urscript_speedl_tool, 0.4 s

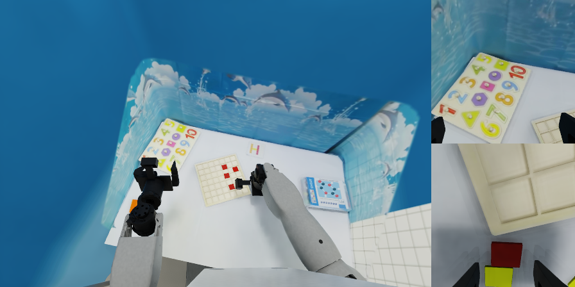R 183 886 261, 1 100 -2, 0 2 100, 42. L -194 619 273, -1 39 92, 100 1 1, 89. Base. Head 0 60. Camera 913, -1 87 50, 100 1 0

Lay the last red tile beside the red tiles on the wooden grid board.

speedl(in_tool([-0.002, -0.022, 0.027, 0.02, 0.02, 0.11]), a=5) # right
rq_move(132) # right
speedl(in_tool([0.000, 0.000, 0.000, 0.00, 0.00, 0.00]), a=5) # left
rq_move(3) # left
set_base([0.000, 0.000, 0.000])
set_head([0.00, 0.00])
